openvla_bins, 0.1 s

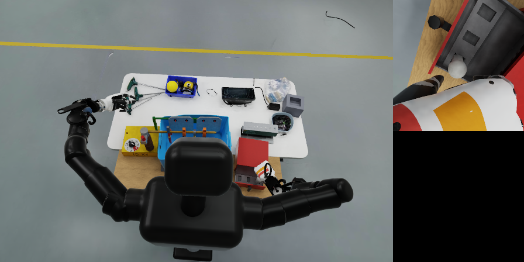R 335 238 1247, -2 50 87, -35 -81 46, 42, tips -41 122 187, -42 182 202, -47 126 145, -65 132 133, -87 137 128. L -303 -153 1176, 98 -17 12, -18 -45 87, 30, tips 36 105 197, 39 170 208, 41 119 149, 61 124 139, 84 127 136. Camera 1284, 2 -50 -87

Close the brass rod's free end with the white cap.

128 129 129 128 128 128 132 128 128 128 128 128 128 128 128 128 128 128 128 128 128 128 128 128 128 128 128 128 91 128 128 128 128 129 128 128 128 128 128 128 128 128 128 128
